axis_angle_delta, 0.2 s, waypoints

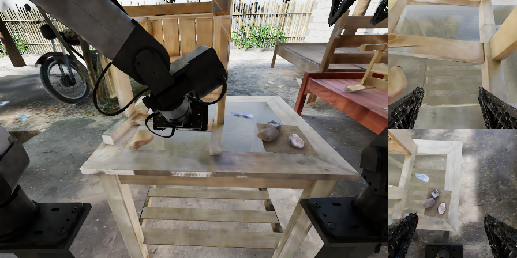R 273 -355 309, 45 1 -89, -1 -100 -1, 94. L 230 27 77, 73 -7 -68, -10 -99 0, 80. Camera -172 2 304, 85 0 -52, -1 -100 -1

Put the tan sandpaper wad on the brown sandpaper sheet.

right position: 0.0 0.0 0.0
left position: 0.8 9.2 -1.3; rotation: 0.00 -0.23 0.97 9.4; gripper: 8.1
